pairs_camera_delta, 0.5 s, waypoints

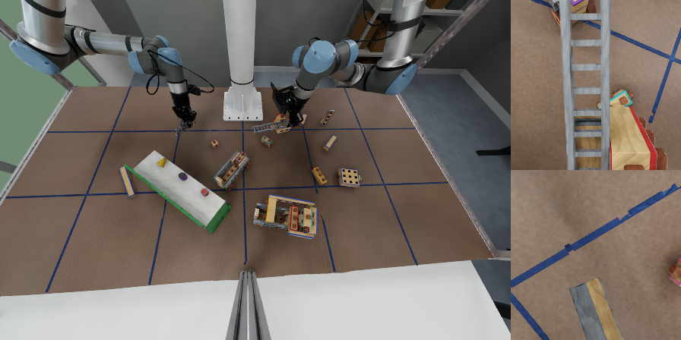R -361 -243 833, -8 68 73, 90 36 -24, 23. L 143 -233 726, -13 28 95, -38 -90 22, 63. Camera 809, 5 -42 -91

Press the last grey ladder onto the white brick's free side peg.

R: position x=-14 y=-1 z=+8 rotation rx=+3.5 ry=-5.9 rz=+2.4 grip=-22 | L: position x=+39 y=+7 z=+3 rotation rx=-2.3 ry=+1.2 rz=-0.7 grip=-40
